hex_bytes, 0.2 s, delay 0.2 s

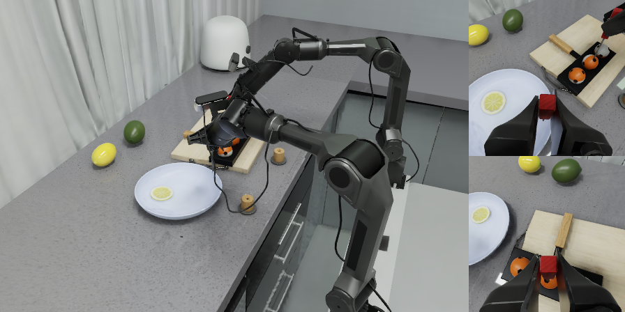R -13 594 1135, -68 73 -5, 2 9 100, 13. L -54 585 933, -30 68 67, 92 1 40, 13. Camera 747, 0 56 83, 100 0 0

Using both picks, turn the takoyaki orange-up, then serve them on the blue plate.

81282E8257F680080AFFF800800800800800800FFF
